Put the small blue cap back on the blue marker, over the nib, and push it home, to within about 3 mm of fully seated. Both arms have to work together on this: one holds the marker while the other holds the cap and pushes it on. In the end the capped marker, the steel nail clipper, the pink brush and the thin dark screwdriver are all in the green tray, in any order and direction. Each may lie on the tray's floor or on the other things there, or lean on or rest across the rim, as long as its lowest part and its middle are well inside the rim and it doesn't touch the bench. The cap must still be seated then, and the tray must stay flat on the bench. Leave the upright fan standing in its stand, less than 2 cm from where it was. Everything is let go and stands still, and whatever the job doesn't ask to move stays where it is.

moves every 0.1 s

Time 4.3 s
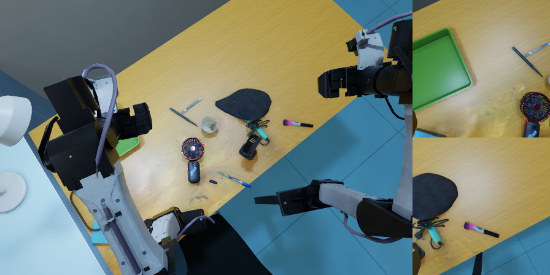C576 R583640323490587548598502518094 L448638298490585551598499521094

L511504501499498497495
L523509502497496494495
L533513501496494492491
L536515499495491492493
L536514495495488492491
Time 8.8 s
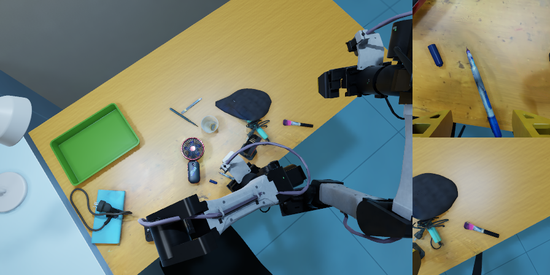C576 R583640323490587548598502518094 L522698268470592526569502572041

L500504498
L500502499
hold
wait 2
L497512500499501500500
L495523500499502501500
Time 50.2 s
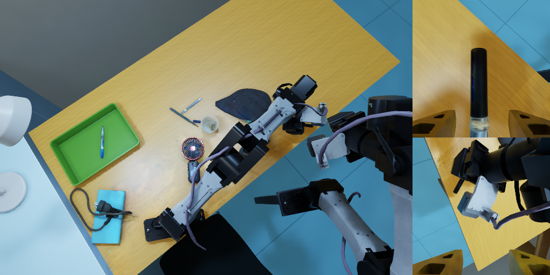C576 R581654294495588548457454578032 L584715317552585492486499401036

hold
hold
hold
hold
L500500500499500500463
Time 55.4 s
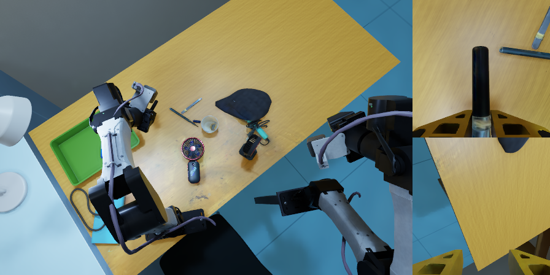C576 R581654294495588548457454578032 L449696321524585546591496458010

L461499475502482502490
L460500475502482503490
L460500476501481503490
L460500478501481502490
L459500480501480502490
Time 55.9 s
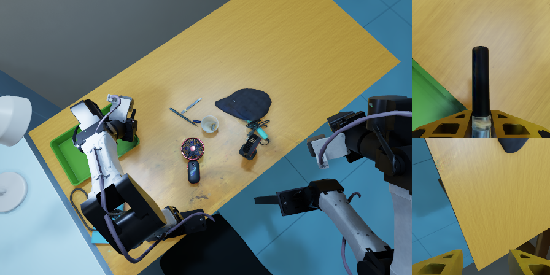C576 R581654294495588548457454578032 L433697314512585551598497482010

L459501480501480502490
L460505479501480502490
L462510478500481501490
L476510481499487500490
L484519484498490500490
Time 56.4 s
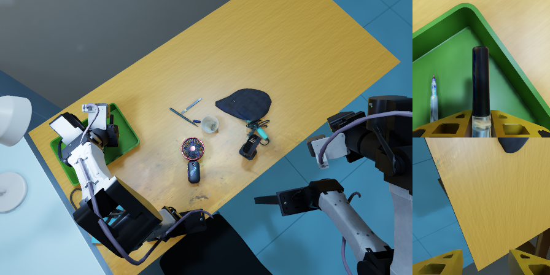C576 R581654294495588548457454578032 L418698309498584555600499504010

L490525487498493500490
L491529486497493499490
L494522486497494499490
L497518488498496499490
L499516490499497500490
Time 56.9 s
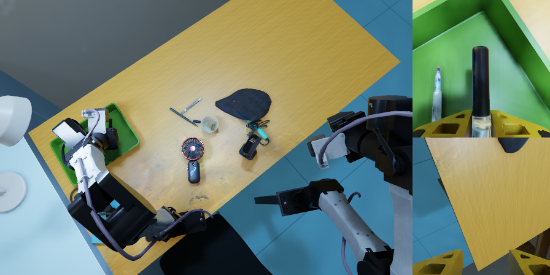C576 R581654294495588548457454578032 L415705308496584554600499509010

L501517490
L502517490
L501515490
L501514491
L502514490
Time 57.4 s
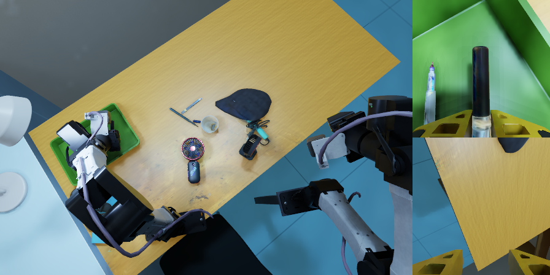C576 R581654294495588548457454578032 L415710307496584554600499509010

L502513490
L501510490
L501507491
L500505491
L500505492
L500505492
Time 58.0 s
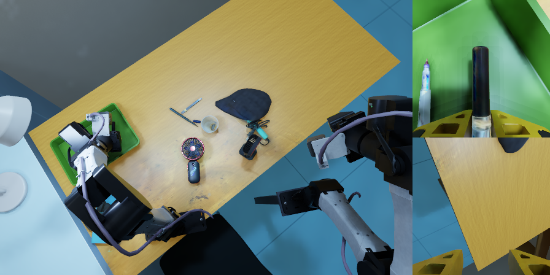C576 R581654294495588548457454578032 L415712307496584554600499509010

L500505491
L500504492
L500501496
L499498499
L499497500
